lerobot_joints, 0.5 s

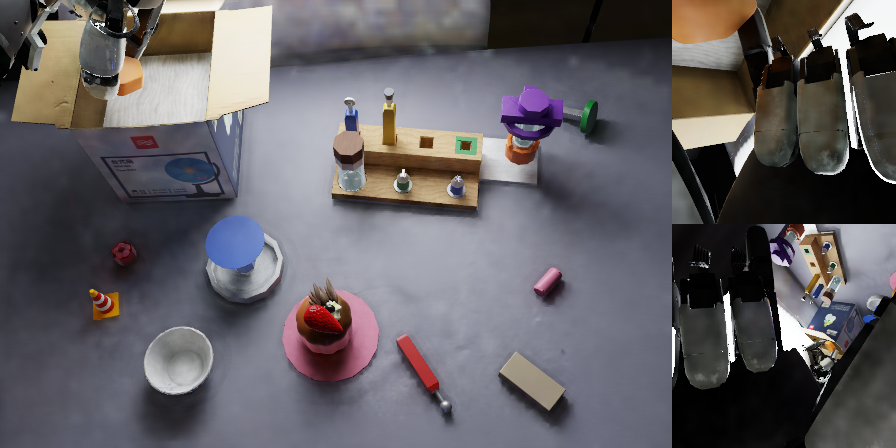R joints 24 -30 23 -43 -72 -54, 354 -277 245, 1 0 -100, -99 -15 -1, 93, tips 34 133 69, 38 10 77, 22 73 5, 37 71 -9, 48 71 -25. L joints 0 -88 124 3 41 86, 621 269 156, -31 -25 -92, 95 -16 -28, 45, tips 44 -106 71, 44 -35 75, 22 -72 11, 34 -72 -3, 47 -70 -18. Camera 136 -7 712, 47 7 -88, 1 -100 -8
{"right_j1.pos": 24.3, "right_j2.pos": -30.0, "right_j3.pos": 22.7, "right_j4.pos": -42.9, "right_j5.pos": -72.3, "right_j6.pos": -53.6, "right_grip.pos": 100, "right_thumb_x.pos": 34.5, "right_thumb_y.pos": 133.0, "right_thumb_z.pos": 68.8, "right_index_x.pos": 38.4, "right_index_y.pos": 10.3, "right_index_z.pos": 77.2, "right_middle_x.pos": 22.1, "right_middle_y.pos": 73.5, "right_middle_z.pos": 4.7, "right_ring_x.pos": 36.7, "right_ring_y.pos": 71.4, "right_ring_z.pos": -9.1, "right_little_x.pos": 48.3, "right_little_y.pos": 70.5, "right_little_z.pos": -25.4, "left_j1.pos": -0.4, "left_j2.pos": -87.8, "left_j3.pos": 124.1, "left_j4.pos": 3.2, "left_j5.pos": 40.8, "left_j6.pos": 85.7, "left_grip.pos": 49, "left_thumb_x.pos": 44.1, "left_thumb_y.pos": -106.1, "left_thumb_z.pos": 71.5, "left_index_x.pos": 43.5, "left_index_y.pos": -34.7, "left_index_z.pos": 75.2, "left_middle_x.pos": 21.9, "left_middle_y.pos": -72.3, "left_middle_z.pos": 10.9, "left_ring_x.pos": 34.4, "left_ring_y.pos": -71.7, "left_ring_z.pos": -3.3, "left_little_x.pos": 47.0, "left_little_y.pos": -70.1, "left_little_z.pos": -18.2}

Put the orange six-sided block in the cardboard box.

{"right_j1.pos": 24.3, "right_j2.pos": -30.0, "right_j3.pos": 22.7, "right_j4.pos": -42.9, "right_j5.pos": -72.3, "right_j6.pos": -53.6, "right_grip.pos": 100, "right_thumb_x.pos": 34.5, "right_thumb_y.pos": 133.0, "right_thumb_z.pos": 68.8, "right_index_x.pos": 38.4, "right_index_y.pos": 10.3, "right_index_z.pos": 77.2, "right_middle_x.pos": 22.1, "right_middle_y.pos": 73.5, "right_middle_z.pos": 4.7, "right_ring_x.pos": 36.7, "right_ring_y.pos": 71.4, "right_ring_z.pos": -9.1, "right_little_x.pos": 48.3, "right_little_y.pos": 70.5, "right_little_z.pos": -25.4, "left_j1.pos": 2.5, "left_j2.pos": -87.9, "left_j3.pos": 124.2, "left_j4.pos": 1.8, "left_j5.pos": 38.2, "left_j6.pos": 85.5, "left_grip.pos": 34, "left_thumb_x.pos": 44.1, "left_thumb_y.pos": -106.2, "left_thumb_z.pos": 71.5, "left_index_x.pos": 43.4, "left_index_y.pos": -34.3, "left_index_z.pos": 75.3, "left_middle_x.pos": 21.9, "left_middle_y.pos": -72.3, "left_middle_z.pos": 10.9, "left_ring_x.pos": 34.4, "left_ring_y.pos": -71.7, "left_ring_z.pos": -3.3, "left_little_x.pos": 47.0, "left_little_y.pos": -70.1, "left_little_z.pos": -18.2}
